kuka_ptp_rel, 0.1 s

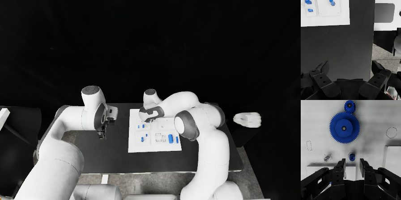R joints 5 35 18 -110 -16 142 -13, 573 -6 43, -1 1 -100, 3 -100 -1, 29. L joints 0 -40 -1 -153 0 112 45, 331 247 307, -2 1 -100, -100 1 2, 85. Camera -111 21 1093, 65 -3 -76, -2 -100 2

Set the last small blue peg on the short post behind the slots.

R: GRIP(29.2)
